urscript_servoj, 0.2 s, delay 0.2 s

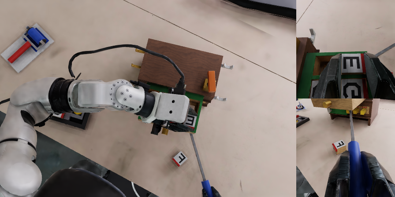R joints 37 -56 2 -16 46 -27 38, 160 -170 71, 66 71 -24, 71 -70 -10, 16. L joints -56 39 -39 -22 -51 52 -15, 270 -58 117, 23 -83 -50, -96 -27 1, 27. Camera 146 -27 832, 17 10 -98, 50 -87 0
servoj([0.6512, -0.9811, 0.0306, -0.2841, 0.7972, -0.4711, 0.6588]) # right
rq_move(205) # right
servoj([-0.9756, 0.6766, -0.6810, -0.3837, -0.8914, 0.9106, -0.2610]) # left
rq_move(170) # left

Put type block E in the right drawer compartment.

rq_move(255) # right
servoj([-1.0416, 0.6797, -0.5982, -0.4151, -0.9911, 1.0261, -0.2359]) # left
rq_move(255) # left
